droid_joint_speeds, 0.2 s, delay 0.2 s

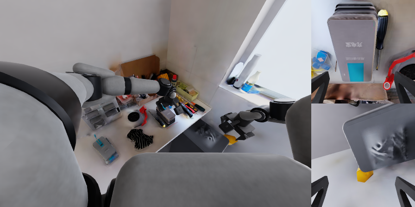R joints -31 104 -54 -132 -16 2 -52, 329 -339 138, 0 0 -100, 94 34 0, 89. L joints -64 21 -79 -92 -32 13 -73, 500 -6 138, 16 12 -98, -58 82 0, 88. Torso joints 635. Base. Camera 64 59 620, 70 0 -71, 0 -100 0

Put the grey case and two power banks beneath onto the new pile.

[0.00, 0.00, 0.00, 0.00, 0.00, 0.00, 0.00, 0.01, 0.19, -0.16, 0.00, 0.29, -0.14, -0.06, 0.13, 0.00, 0.000, 0.000, 0.000, 0.00]
